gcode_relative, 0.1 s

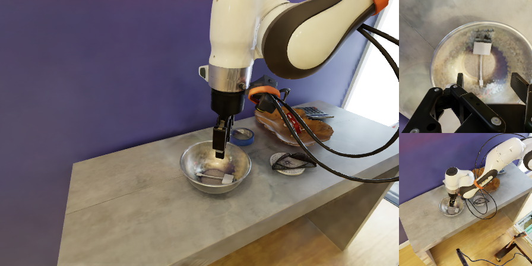R 475 498 122, 4 0 -100, -68 74 -3, 72. Camera 145 751 425, 74 -41 -53, -50 -87 -2

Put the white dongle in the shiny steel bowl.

G91 G1 X0.4 Y0.5 Z0.7 A0.1 B0.2 C0.0 S88.4
